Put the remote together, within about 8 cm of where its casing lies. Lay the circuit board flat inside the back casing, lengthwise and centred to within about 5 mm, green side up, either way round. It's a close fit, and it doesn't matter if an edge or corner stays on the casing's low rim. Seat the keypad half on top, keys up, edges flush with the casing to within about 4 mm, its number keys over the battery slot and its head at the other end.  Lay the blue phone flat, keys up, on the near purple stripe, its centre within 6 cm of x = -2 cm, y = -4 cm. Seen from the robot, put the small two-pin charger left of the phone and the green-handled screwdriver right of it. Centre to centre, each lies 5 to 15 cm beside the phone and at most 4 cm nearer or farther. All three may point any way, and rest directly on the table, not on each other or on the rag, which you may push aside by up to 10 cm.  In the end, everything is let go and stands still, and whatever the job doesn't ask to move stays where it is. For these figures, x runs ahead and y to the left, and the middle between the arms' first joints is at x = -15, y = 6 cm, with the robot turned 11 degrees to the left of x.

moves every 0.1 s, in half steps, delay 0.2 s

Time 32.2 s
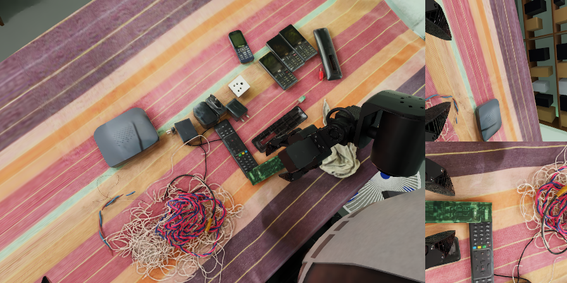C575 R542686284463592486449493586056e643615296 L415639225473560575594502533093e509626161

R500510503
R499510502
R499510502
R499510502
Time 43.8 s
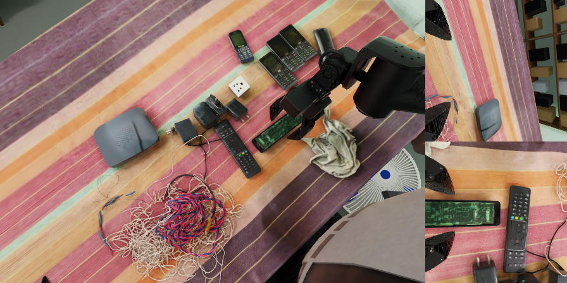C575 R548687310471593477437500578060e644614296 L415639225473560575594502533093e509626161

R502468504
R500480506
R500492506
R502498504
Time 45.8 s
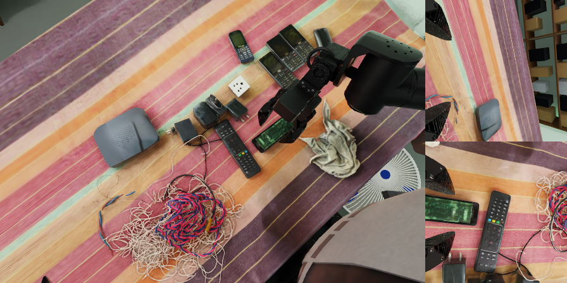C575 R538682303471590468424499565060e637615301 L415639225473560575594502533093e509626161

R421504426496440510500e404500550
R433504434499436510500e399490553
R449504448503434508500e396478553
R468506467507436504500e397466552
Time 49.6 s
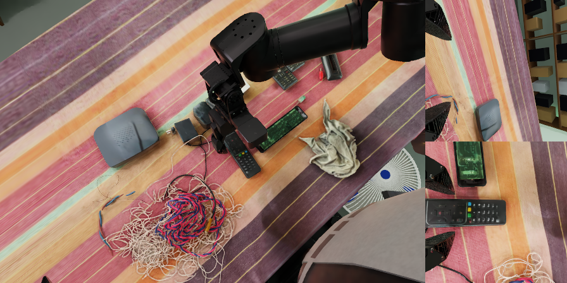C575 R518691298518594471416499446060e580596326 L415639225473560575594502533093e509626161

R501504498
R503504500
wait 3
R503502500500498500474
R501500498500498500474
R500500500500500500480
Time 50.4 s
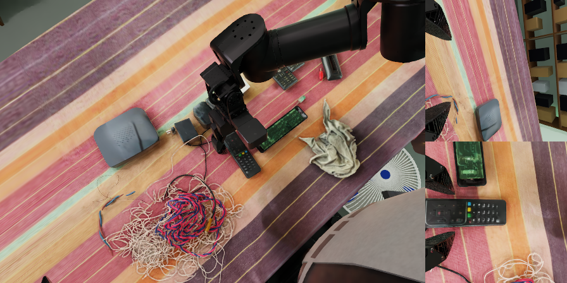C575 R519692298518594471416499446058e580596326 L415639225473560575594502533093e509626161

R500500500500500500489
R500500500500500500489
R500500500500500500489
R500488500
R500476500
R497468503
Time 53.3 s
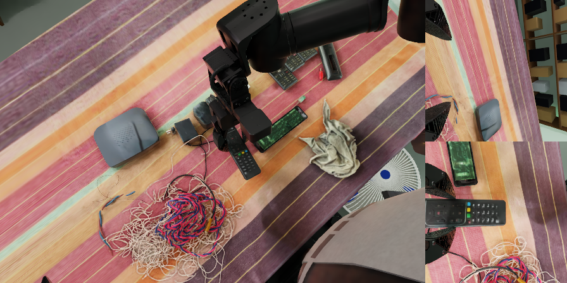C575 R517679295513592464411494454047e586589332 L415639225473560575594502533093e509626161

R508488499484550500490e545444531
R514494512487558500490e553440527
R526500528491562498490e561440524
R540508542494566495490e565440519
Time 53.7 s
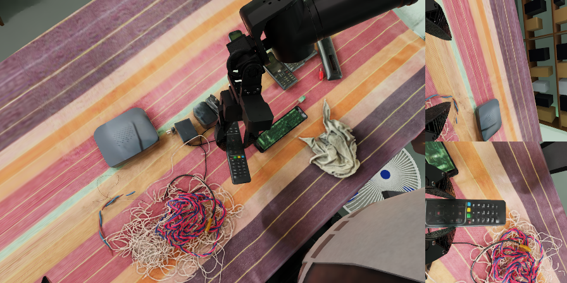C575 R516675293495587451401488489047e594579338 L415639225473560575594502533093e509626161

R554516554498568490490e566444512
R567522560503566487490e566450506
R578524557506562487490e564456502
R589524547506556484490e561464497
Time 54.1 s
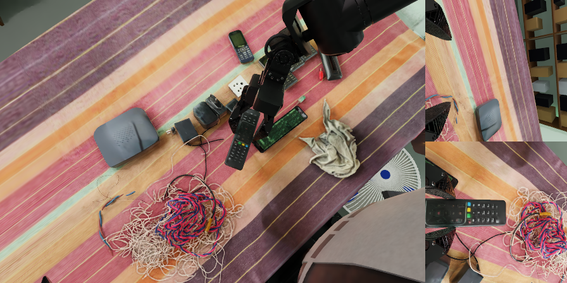C575 R524677303474586457409492540047e607567341 L415639225473560575594502533093e509626161

R592522537506548484490e553472493
R580518527506536487490e543478493
R564514515505526488490e531486495
R539508507504516493490e518492497
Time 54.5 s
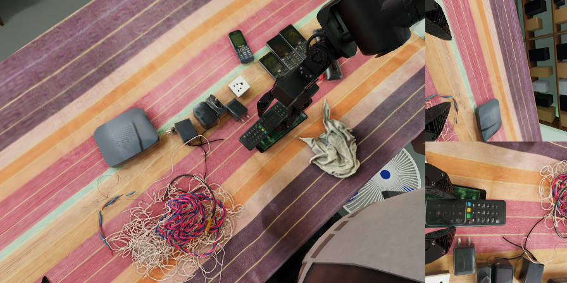C575 R541682313469591473431498572047e619560341 L415639225473560575594502533093e509626161

R516502500e507496498
R504502501
R502502501
hold
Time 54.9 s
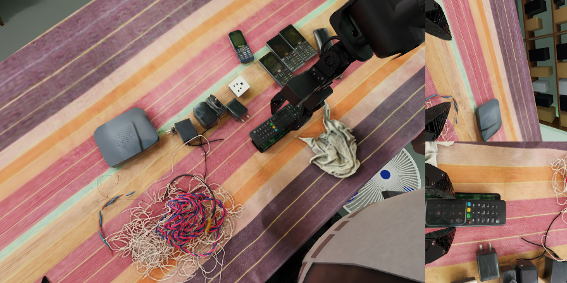C575 R547683314470593477438499579047e623559340 L415639225473560575594502533093e509626161

hold
R505506497
R508510494
R509510489
R508510491
R507510492
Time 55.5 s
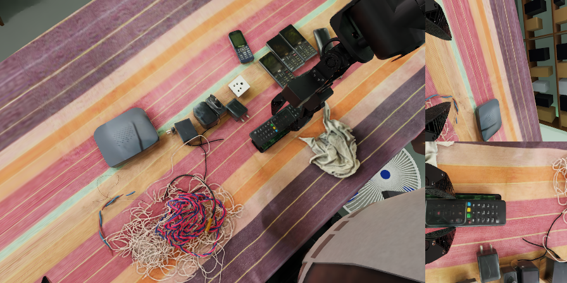C575 R548684314470593478438499579047e623559340 L415639225473560575594502533093e509626161

R507508492500498500490
R507508492
R507508492
R508508491
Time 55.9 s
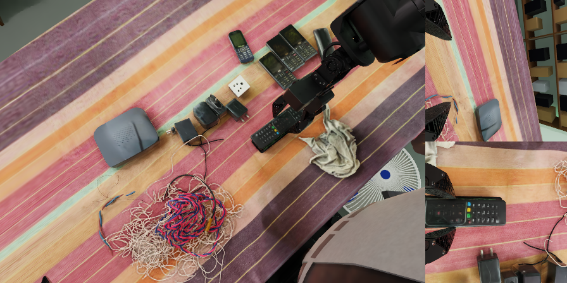C575 R549685313470593478438499578047e623560340 L415639225473560575594502533093e509626161

R507508492
R505510494
R503510497
R503512500
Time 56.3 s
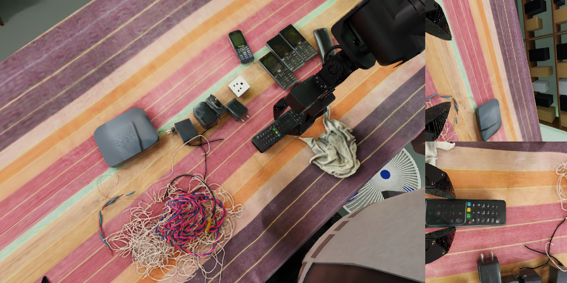C575 R550686312470593477438499578047e623560340 L415639225473560575594502533093e509626161

R500512500
R500512500
R500506500
hold
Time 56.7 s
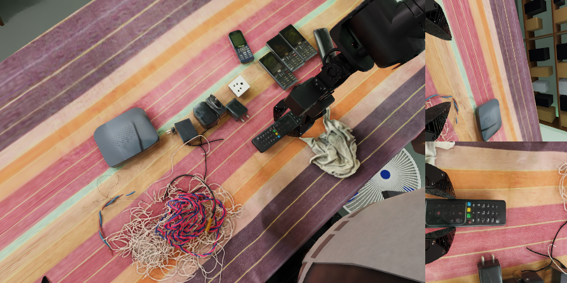C575 R550688311471593477438499578047e622561340 L415639225473560575594502533093e509626161

hold
hold
R499500502500498500515
R499500502500500500514
R500500500500500500512
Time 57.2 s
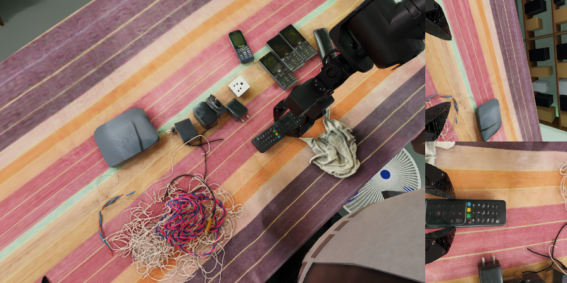C575 R550689311471593477438500578048e622562340 L415639225473560575594502533093e509626161

R500500500500500500505
hold
hold
hold
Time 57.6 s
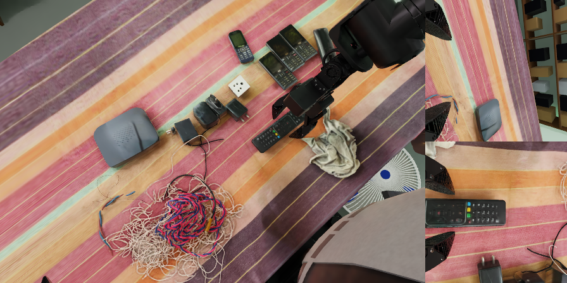C575 R550689311471593477438500578060e622561340 L415639225473560575594502533093e509626161

hold
R500488500
R500476500
R500470500
R501472498
R501472498
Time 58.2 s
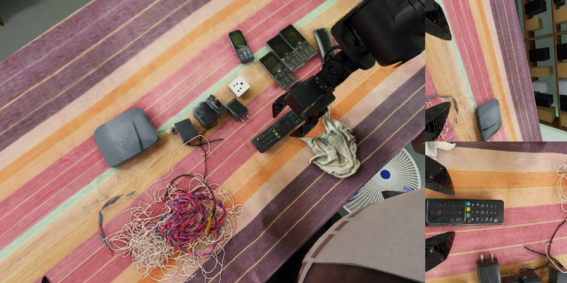C575 R550686312471593477437499578060e623560340 L415639225473560575594502533093e509626161

R501482498
R501494498
R504502498
R504502498
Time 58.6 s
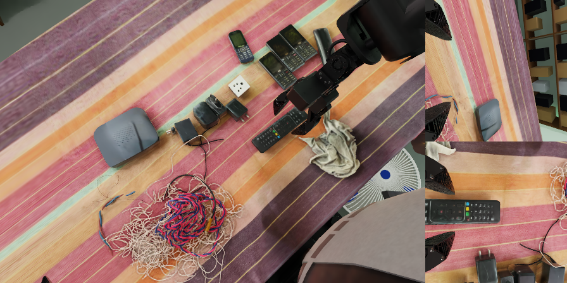C575 R550681312470593477437499578060e625558339 L415639225473560575594502533093e509626161

R504502498
R504502498
R504502498
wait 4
R495500503499502502500e500500500
R482500511500508503500e496504502
R465500525502516507500e490506502
R442496537502524510500e483508504
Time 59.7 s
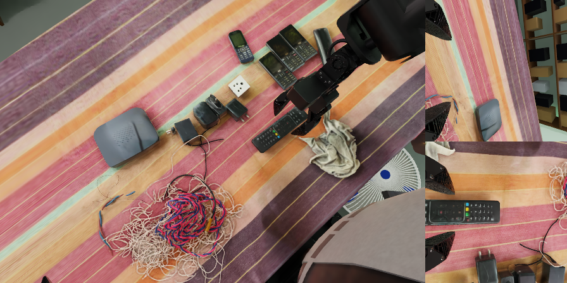C575 R549682312470593477439500579060e625558339 L415639225473560575594502533093e509626161

R429496552502530513500e480514504
R414492566504536517500e478516504
R411492579504546517500e475520505
R407488589501552517500e472524505
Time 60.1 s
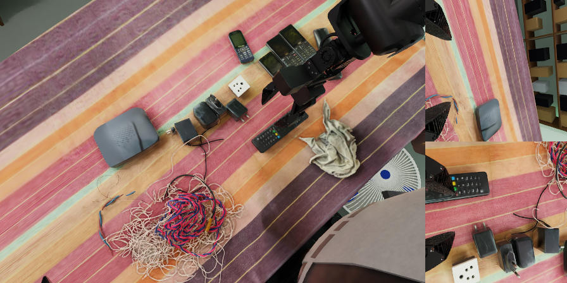C575 R538681320459590485456495590060e622560340 L415639225473560575594502533093e509626161

R411486597501556517500e470526504
R417484608503560515500e470528501
R432486610501564514500e470532501
R446488612499568510500e472534499
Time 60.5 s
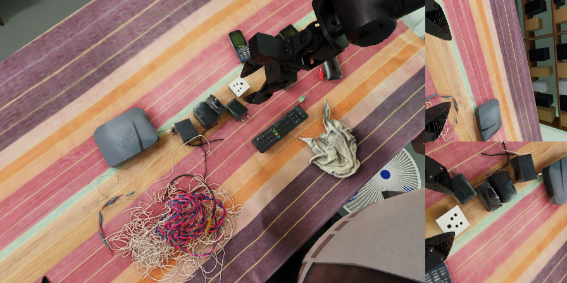C575 R520679340447585506496491600060e617565341 L415639225473560575594502533093e509626161

R467494606496568507500e471536496
R482498598493568505500e474534496
R505508586492566501500e477534493
R514512570490562499500e480534493
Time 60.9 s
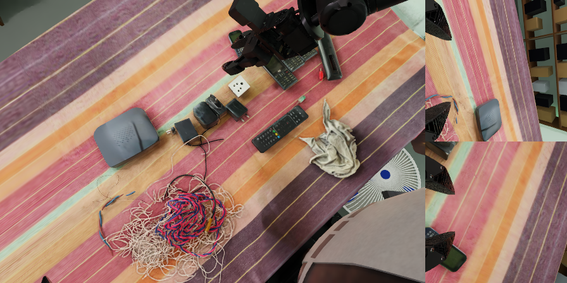C575 R511677363452582531546494588060e611572340 L415639225473560575594502533093e509626161

R525520553487558497500e481532491
R531520537485552495500e484528491
R532520525485546495500e487524494
R527518515485536495500e490520494
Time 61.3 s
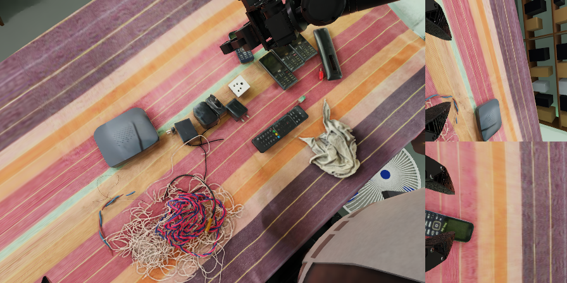C575 R516681377471586542580498559060e608578339 L415639225473560575594502533093e509626161

R519514506490524496500e491516495
R510506504494514498500e494510498
R501502498498506499500e496504499
R497498500
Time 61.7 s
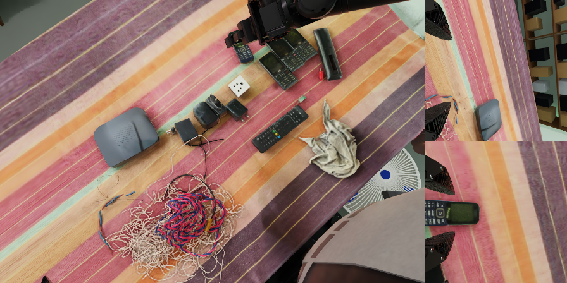C575 R522685379484590539592500539060e606582338 L415639225473560575594502533093e509626161

R497498497
R496498499
R496498499
hold
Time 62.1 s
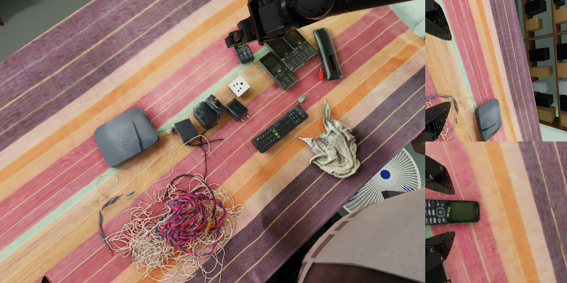C575 R523685380485591540593500537060e606582338 L415639225473560575594502533093e509626161

hold
hold
R500504497
R502508494
R504512490
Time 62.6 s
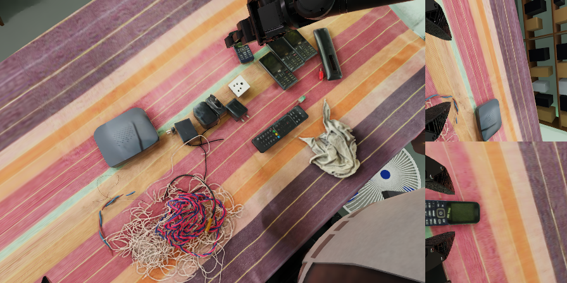C575 R522685379484590540593500537060e605582338 L415639225473560575594502533093e509626161

R502508491
R501508496
R500510500
R500512500
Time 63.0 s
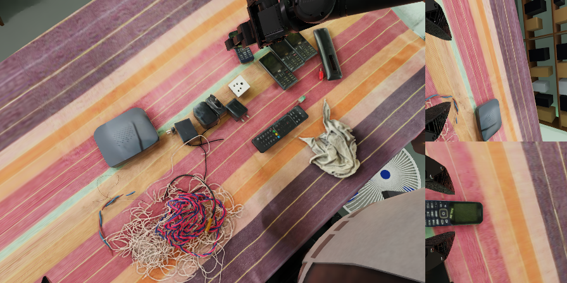C575 R522686378484591540593500537060e605583337 L415639225473560575594502533093e509626161

R500510500
R500510500
R500512500
R500512500
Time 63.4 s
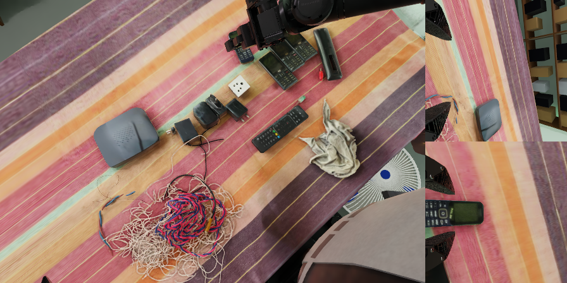C575 R522688378485591540593500537060e605584337 L415639225473560575594502533093e509626161

R500510500
R500510500
R500512500
R501512498
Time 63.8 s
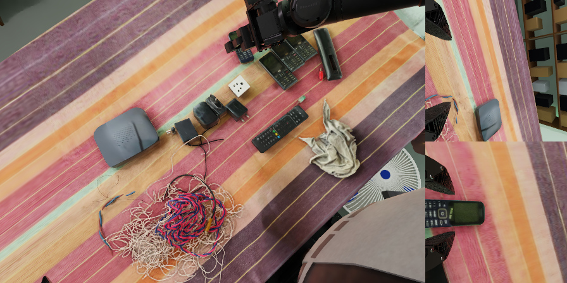C575 R522690378485591540593500537060e604585337 L415639225473560575594502533093e509626161

R501510498
R500506500
hold
hold
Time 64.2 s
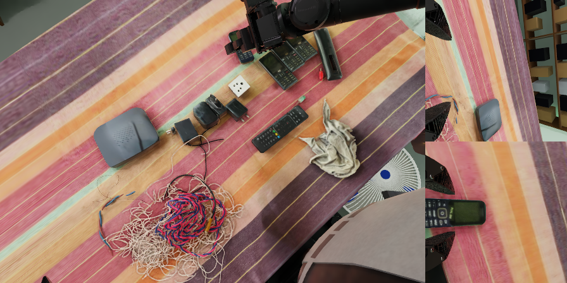C575 R523691378485591540593499537060e604585336 L415639225473560575594502533093e509626161

hold
R500500500500498500471
R500500500500498500471
R500500500500500500478
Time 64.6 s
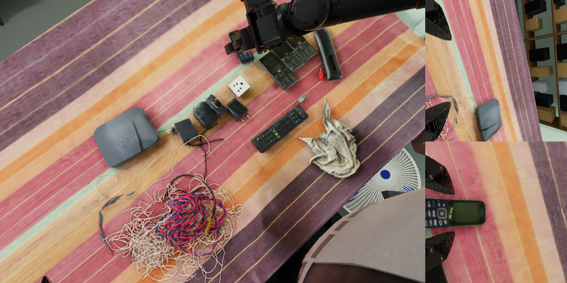C575 R522692378484591540593500537057e604585336 L415639225473560575594502533093e509626161

R500500503500500500489
R500500503500500500489
R502500501500500500489
R500488500
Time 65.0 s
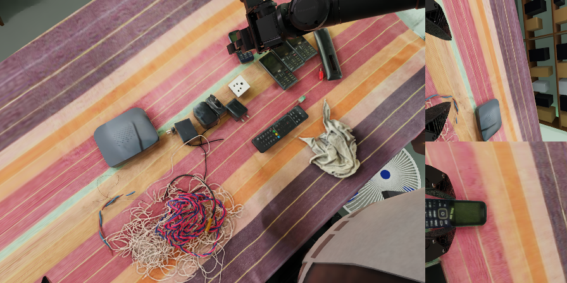C575 R522692378484591539593500538044e604585336 L415639225473560575594502533093e509626161

R500474500
R497466503
R496464505
R497476503
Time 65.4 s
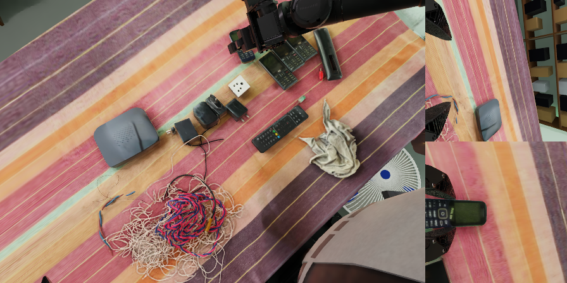C575 R523689378485591539592499538044e605584337 L415639225473560575594502533093e509626161

R497488503
R499494502
R497496503
R497496503
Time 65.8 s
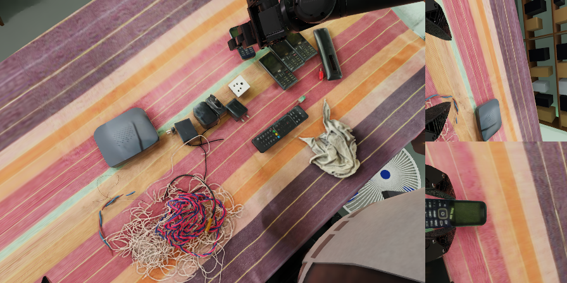C575 R523686378485591539592499538044e606583337 L415639225473560575594502533093e509626161

R497494503
R496494502
R496494502
R499496502
R499496502
R496494502
R497496503
R497496503
R497496503
R497494500
R497494500
R497494497502496501490e504496501
R495486485502486501490e513488503
R496480462504468501490e526478507
R500472439506454500490e540470508
R511472414504446498490e550464506
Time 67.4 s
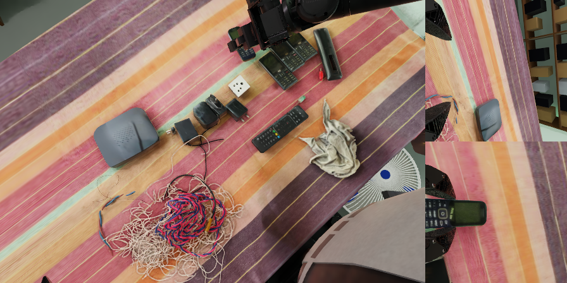C575 R522684375481590539589499546044e608581338 L415639225473560575594502533093e509626161

R519470392503442500490e557460504
R533470376500440500490e561460500
R545472365497440497490e562462495
R554472367497444497490e559466493
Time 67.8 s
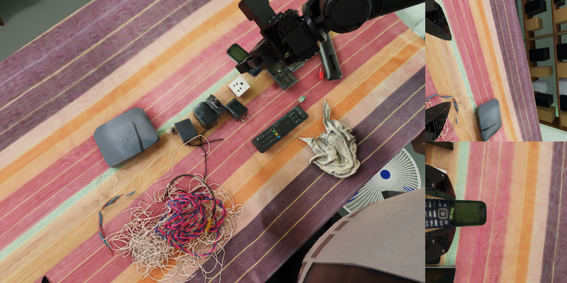C575 R525679356467589530564497577044e618574339 L415639225473560575594502533093e509626161

R552472376496450499490e554470489
R549474391496460499490e547476488
R535478417497470500490e536484489
R523486449499482502490e522490493
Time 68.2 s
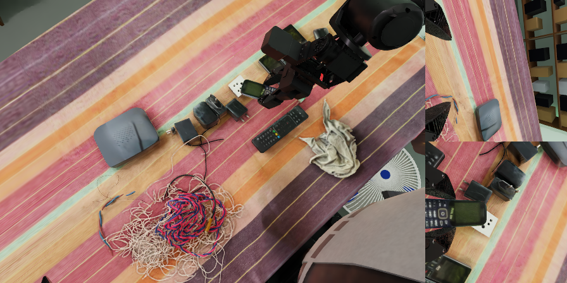C575 R535674329460591513529499596044e629568337 L415639225473560575594502533093e509626161

R509492481500494500490e510494498
R501496496
R497496500
hold
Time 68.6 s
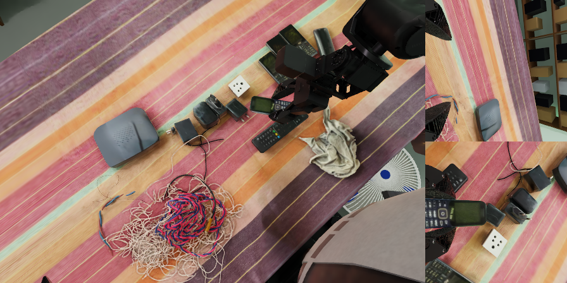C575 R540672320459591508518500598044e633566336 L415639225473560575594502533093e509626161

hold
R499502489500496500490e500502500
R499512462500482500490e489506504
R502524425500464500490e474508509
R512536389500452497490e461512511
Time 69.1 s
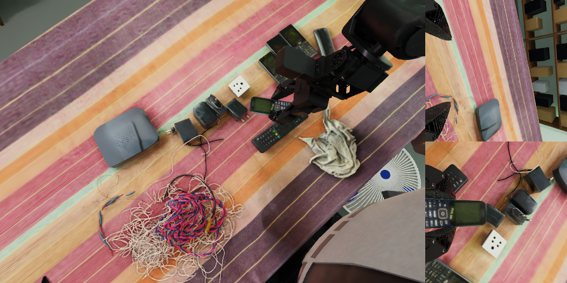C575 R539672319459591507515499599044e632566336 L415639225473560575594502533093e509626161

R524538368500442497490e450516512
R535536353500434497490e446518511
R549532355498434496490e441520510
R553526359496436499490e444520507
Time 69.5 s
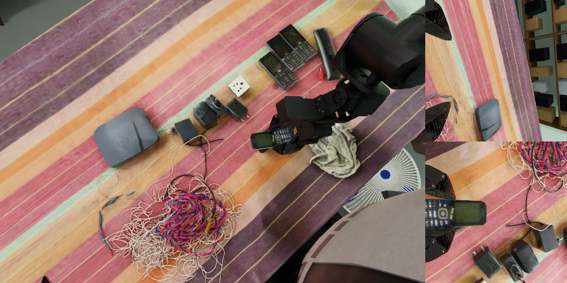C575 R542679297459591493478498597044e624569339 L415639225473560575594502533093e509626161

R560520375496440499490e449518504
R560512396496448499490e456514502
R547506424497462500490e465510501
R532502454498478499490e479506500
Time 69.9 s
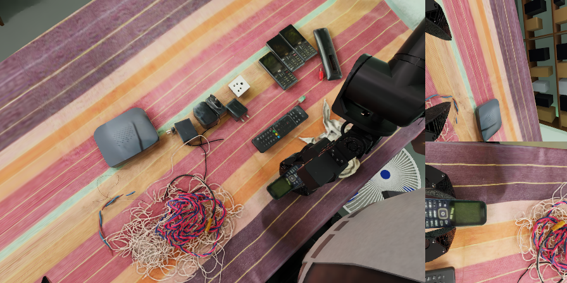C575 R552684270467591475437499578044e613572340 L415639225473560575594502533093e509626161

R515500479498490499490e492504501
R505500494
hold
hold
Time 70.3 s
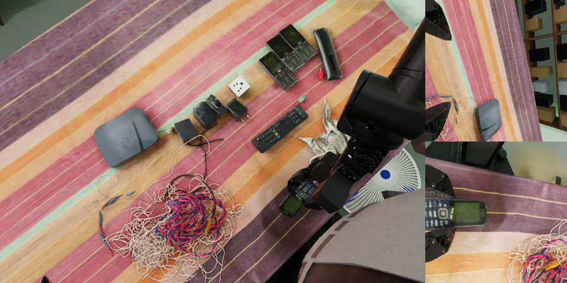C575 R557684262471591469427500568044e609574340 L415639225473560575594502533093e509626161

hold
R500506500
R500510500
R501514498
R503512497
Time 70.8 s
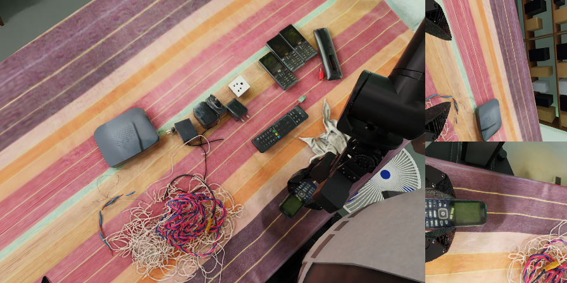C575 R557685262471591469427500568044e609574340 L415639225473560575594502533093e509626161

R503512497
R503510497
R501510498
R501510498
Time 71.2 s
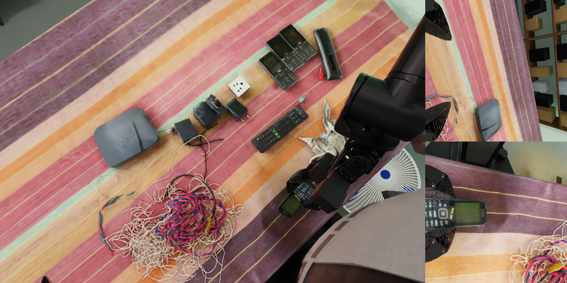C575 R557687262471591469427500568044e608575340 L415639225473560575594502533093e509626161

R501510498
R501510498
R501510498
R504510498
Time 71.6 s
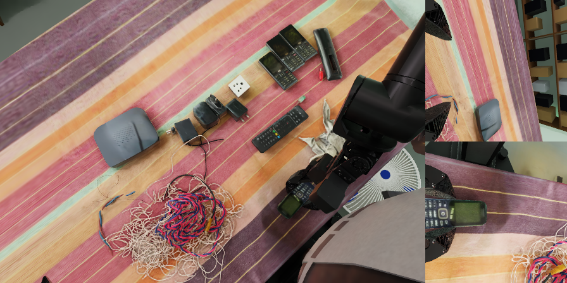C575 R557689262471591469427500568044e608576339 L415639225473560575594502533093e509626161

R503510497
R501510498
R501508498
R501506498
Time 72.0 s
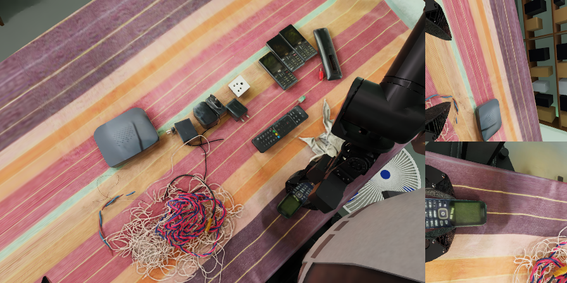C575 R557691262471591469427500568044e607577339 L415639225473560575594502533093e509626161

R503502497
hold
hold
R501500498500500500523
R501500498500500500523
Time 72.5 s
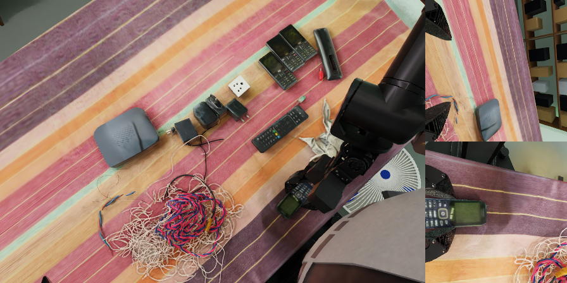C575 R557691262471591469427500568044e607578339 L415639225473560575594502533093e509626161

R501500498500500500518
R501500498500500500507
hold
hold
